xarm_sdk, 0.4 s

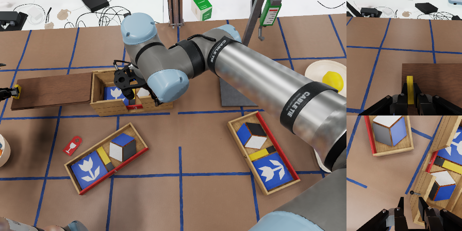R 542 70 137, -1 0 -100, 91 42 -1, 29. L 600 584 135, 64 5 -77, 8 -100 0, 13. Camera 177 -12 798, 42 4 -91, -2 -100 -5
right.set_servo_cartesian([542.1, 70.4, 137.0, -179.5, -0.2, 114.8])
right.set_gripper_position(278)
left.set_servo_cartesian([600.1, 584.0, 135.0, 179.7, -39.6, 5.0])
left.set_gripper_position(121)

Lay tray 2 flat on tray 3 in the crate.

right.set_servo_cartesian([532.5, 38.5, 135.4, -179.5, -0.1, 121.3])
right.set_gripper_position(272)
left.set_servo_cartesian([600.1, 583.8, 135.0, 179.7, -39.6, 5.0])
left.set_gripper_position(0)
